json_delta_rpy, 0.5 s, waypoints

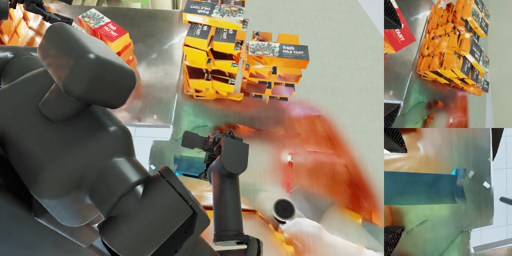R 323 -52 133, -4 31 -95, 82 55 14, 105. L 269 541 489, 71 -41 -57, -51 -86 -2, 105. Camera -30 -362 1115, 37 39 -85, 73 -68 0

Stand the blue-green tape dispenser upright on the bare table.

{"right": {"position": {"x": -1.2, "y": 8.4, "z": -4.6}, "rotation": {"roll": -1.0, "pitch": -0.2, "yaw": 1.5}}}
